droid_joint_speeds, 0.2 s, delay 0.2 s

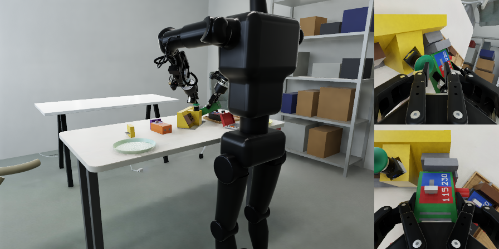R joints 68 -30 3 72 -87 36 -7, 473 -160 103, 41 28 -87, 56 -83 0, 69. L joints -83 8 24 -65 -15 -6 3, 468 -51 156, 40 -67 -63, 32 -54 78, 27. Camera -728 878 369, 79 -57 -23, -59 -81 0

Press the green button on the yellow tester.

[-0.02, -0.30, 0.02, 0.43, 0.08, -0.01, -0.16, 0.68, -0.27, 0.13, 0.35, 0.27, 0.19, -0.66, 0.71, 0.02]
